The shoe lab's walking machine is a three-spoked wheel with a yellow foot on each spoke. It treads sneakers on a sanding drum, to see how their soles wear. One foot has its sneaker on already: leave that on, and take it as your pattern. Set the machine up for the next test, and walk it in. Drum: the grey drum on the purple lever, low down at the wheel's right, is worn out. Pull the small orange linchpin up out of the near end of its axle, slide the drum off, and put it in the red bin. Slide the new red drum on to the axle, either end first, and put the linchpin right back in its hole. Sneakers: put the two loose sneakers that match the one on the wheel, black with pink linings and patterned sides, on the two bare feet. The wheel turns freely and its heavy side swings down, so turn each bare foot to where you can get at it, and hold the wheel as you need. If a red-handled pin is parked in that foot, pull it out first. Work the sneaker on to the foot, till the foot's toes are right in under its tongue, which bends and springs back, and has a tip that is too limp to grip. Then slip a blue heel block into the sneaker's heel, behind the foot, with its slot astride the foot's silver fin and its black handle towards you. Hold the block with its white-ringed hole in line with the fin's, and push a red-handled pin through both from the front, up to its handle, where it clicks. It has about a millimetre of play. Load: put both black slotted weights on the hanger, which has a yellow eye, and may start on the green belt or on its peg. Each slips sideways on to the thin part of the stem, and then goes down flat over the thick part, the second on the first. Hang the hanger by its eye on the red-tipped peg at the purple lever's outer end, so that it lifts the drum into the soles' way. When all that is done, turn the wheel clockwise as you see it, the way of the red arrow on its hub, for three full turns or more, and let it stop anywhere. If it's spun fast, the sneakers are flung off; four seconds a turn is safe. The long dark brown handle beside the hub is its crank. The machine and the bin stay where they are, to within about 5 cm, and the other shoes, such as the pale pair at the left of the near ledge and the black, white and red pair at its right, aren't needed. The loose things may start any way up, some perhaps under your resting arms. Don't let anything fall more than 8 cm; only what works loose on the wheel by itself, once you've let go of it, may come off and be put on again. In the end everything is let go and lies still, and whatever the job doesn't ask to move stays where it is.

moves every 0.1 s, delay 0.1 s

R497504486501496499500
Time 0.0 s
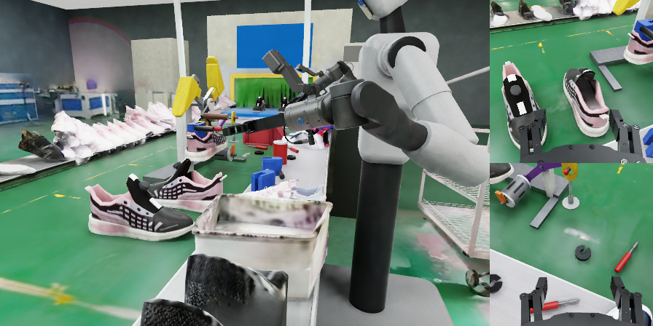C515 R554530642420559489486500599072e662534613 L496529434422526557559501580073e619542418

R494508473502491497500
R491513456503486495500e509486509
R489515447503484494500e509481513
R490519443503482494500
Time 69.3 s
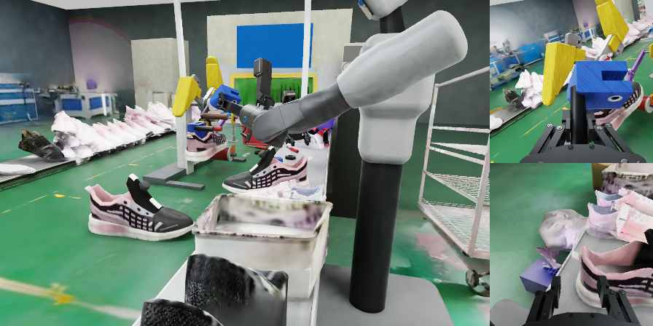C515 R546551506516526405401505484042e599530617 L485516482449485585580528553017e578487391

R500502501 L483510495511495485490
L487507497508497489490
L492506498505498492490e498505501
L496504499502499496490e502506499
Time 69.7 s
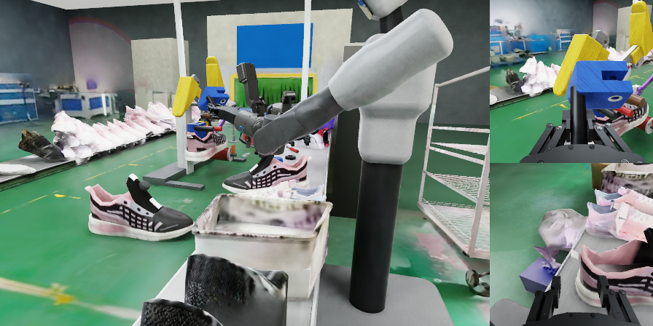C515 R546551506516526405401505485042e598528618 L478518480440483579579503561017e574486393

L500503499
L501504499
hold
hold
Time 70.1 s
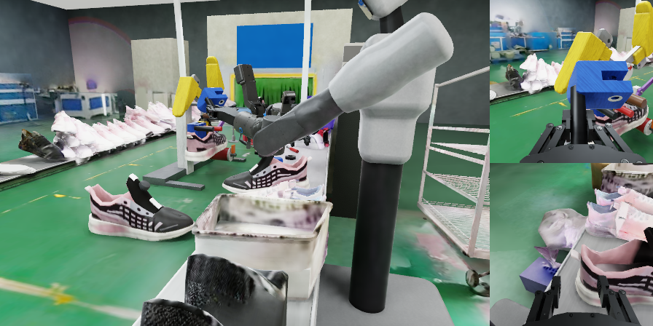C515 R546551506516526405401505485042e598528617 L477519480440484578579501561017e574487393

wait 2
R501501492
R502502483
R506502472
R508503466
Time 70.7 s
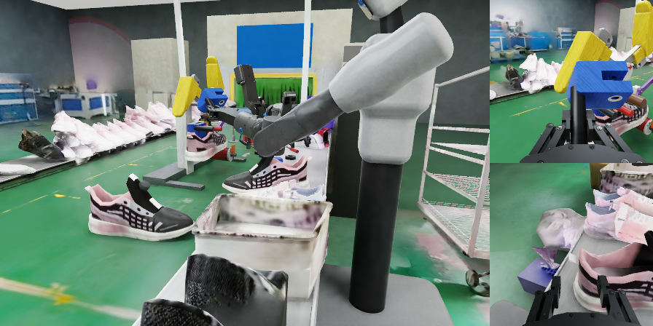C515 R546552502515527405401504485042e597529616 L478519480440484578579501561017e574487393

R509503464
R508504466
R506512475
R504521484
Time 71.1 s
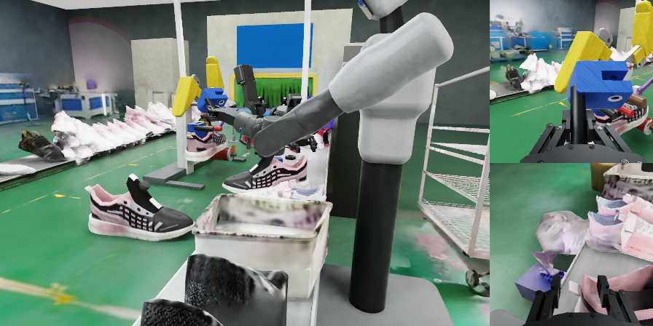C515 R549553488516526405401504485042e593533609 L478519480440484578579501561017e574487393

R502521492
R502517495e503510490
R501509497500499499460e503508492
R500501498499500499460
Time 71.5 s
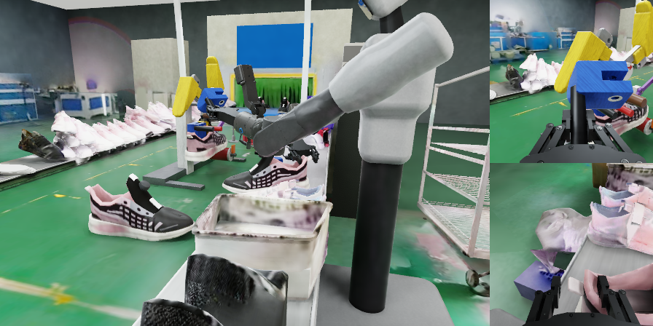C515 R550561485516527405401504484035e594536606 L478519480440484578579501561017e574487393

R498498499500500500471
R500500499500500499491
hold
hold
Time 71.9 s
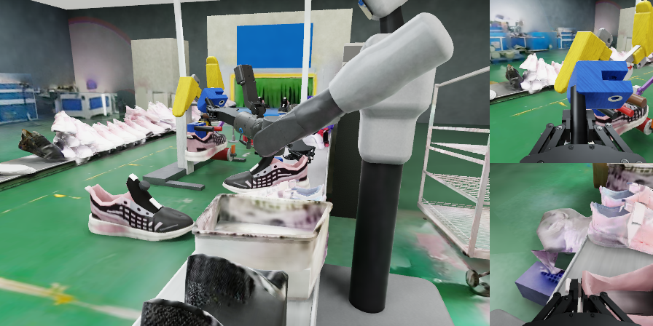C515 R549561485517527405401505484004e594536605 L478519480440484578579501561017e574488392

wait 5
Le502504499
Le504507499
L500502499e505509499
L501504499e505510498
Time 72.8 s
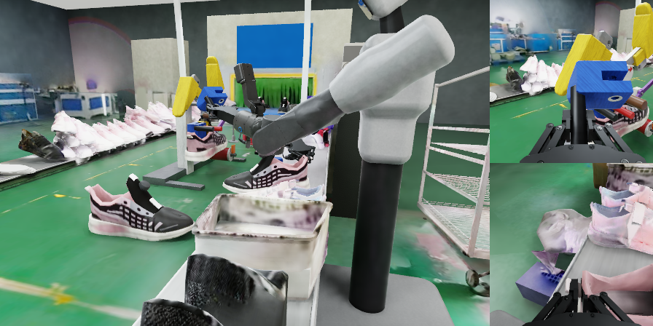C515 R549561485517526405401506484004e594537604 L477518480440483578579502561017e575489392

L501504500e506512499
L502505500e508516499
L502505501e511521498
L502506501e517530498
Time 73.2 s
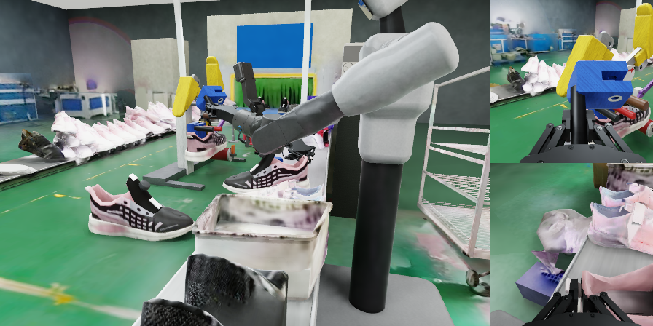C515 R549561485517526405401506484004e594537604 L477518480440483578579502561017e577492392

L502506498e522538499
L501504494e526542501
L500503492e525541504
L500500494e520535507
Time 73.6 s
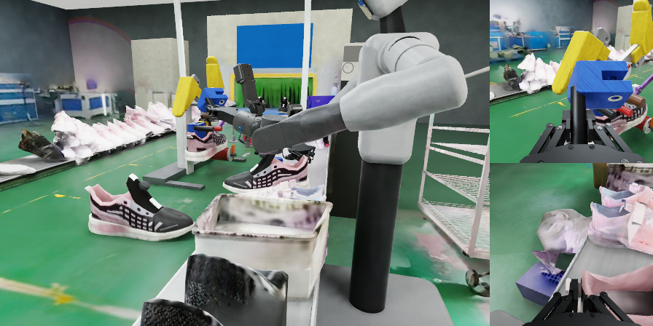C515 R549561485517526405401506484004e594537604 L477519481440485579579502561017e583505392

Le515533509
Le513533512
L500498501e512532514
L500497501e511532516
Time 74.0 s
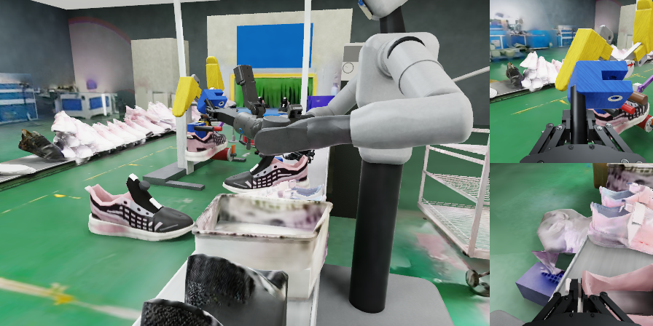C515 R549561485517526405401506484004e594537604 L477520480440485578579502561017e590518396

L500495500e510531518
L500495500e509530520
L500495501e506522516
L500495501
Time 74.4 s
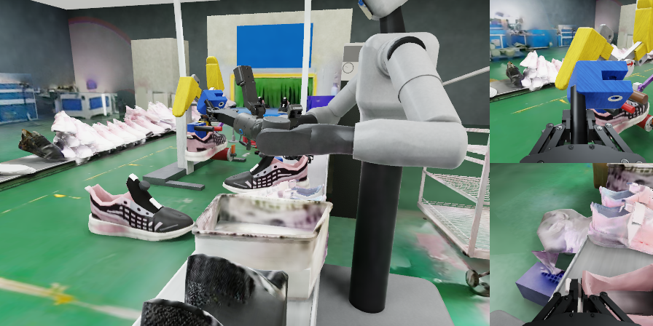C515 R549561485517526405401506484004e594537604 L477521480439485578579501561017e594529402

L501496501
L501498502
L501498502
L501499502
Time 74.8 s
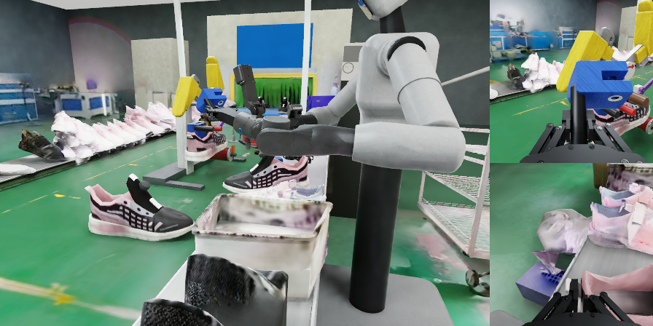C515 R549561485517526405401506484004e594537604 L477520480439484578579501562017e595531404

L502499502
L501499502
L501499502
L501499502
L501499502
L501499502
L502500502
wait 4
R500489500
R500479500
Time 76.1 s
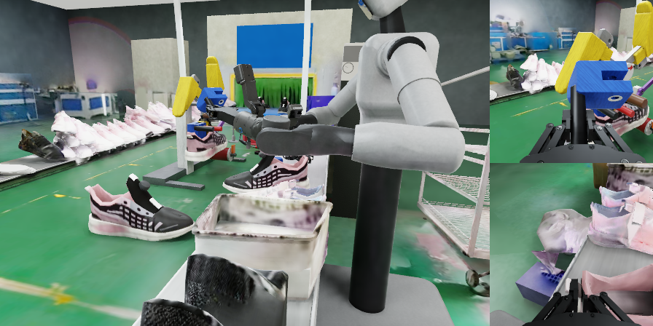C515 R550561485517526405401506484004e594536605 L477519480440484578579501561017e595532404

R498464502
R496456503
R504462515500502509496
R511472528500503515496
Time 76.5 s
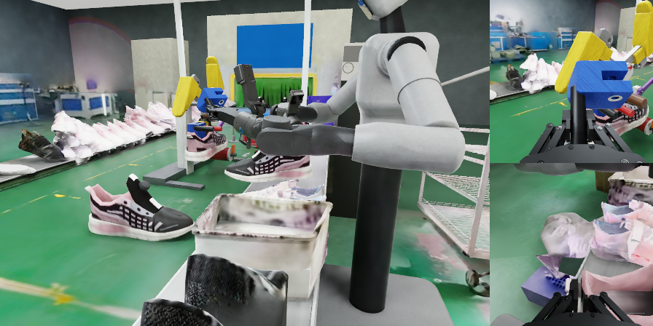C515 R551548486517527405401505484004e594533608 L477519480440484578579501561017e595532404

R519482543501504520496e544491539
R525486550501505524496e559487542
R516484550501506525496
R506480546500506526496
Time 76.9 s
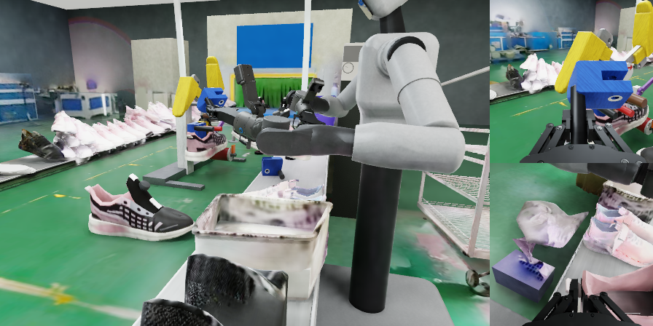C515 R558541503502531405404475490004e611528623 L477519480440484578579501561017e595532404

R491475542499507528496
R482474539500508528496
R474470536501509528496
R470469534501509527496e523485507
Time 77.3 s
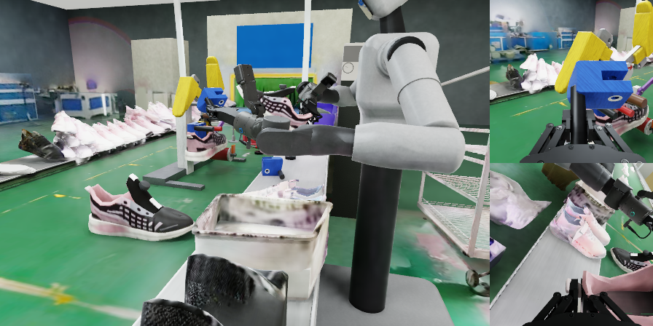C515 R554531520481526405421439499004e627517634 L477519480440484578579501561017e595532404

R465468531502511527496e516491504
R461468529503512527496
R462468527505512526496
R461468527505513525496
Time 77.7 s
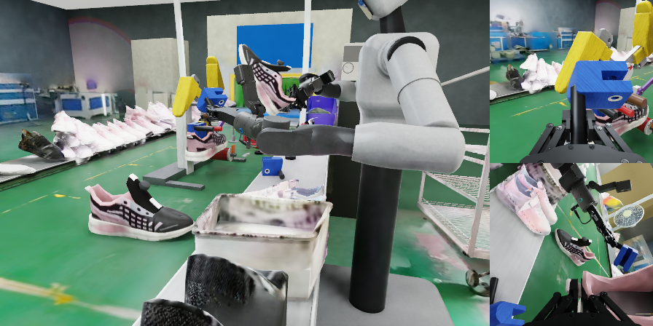C515 R540519532458517411451413506004e633513636 L477519480440484578579501561017e595532404

R461469526507515525496
R461470525509516524496
R463470522510516522496e493511496
R463468521510516522496e489515494
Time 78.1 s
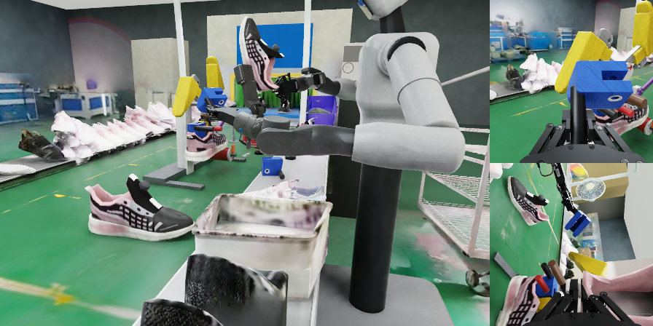C515 R523508542435509424485401501004e632513636 L477519480440484578579501561017e595532404

R466469521511516522496
R467471522512516521496
R469473521513517519496
R470476521514518517496
